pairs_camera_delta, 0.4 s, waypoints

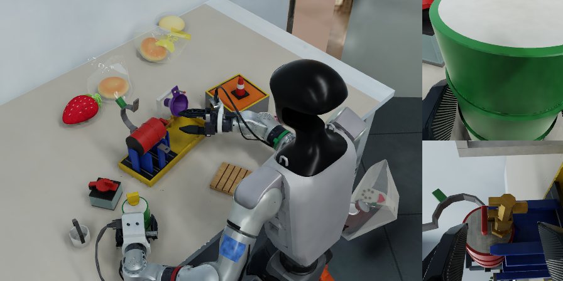R -78 -53 1437, -100 -5 9, 3 72 70, 50. L -179 192 1280, -5 -55 83, 100 -5 3, 65. Camera 1089, 0 -70 -72

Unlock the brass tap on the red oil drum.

R: position x=-8 y=+4 z=-4 rotation rx=+0.3 ry=-0.2 rz=-0.3 grip=-1 | L: rotation rx=-0.5 ry=+0.6 rz=-0.1 grip=-12
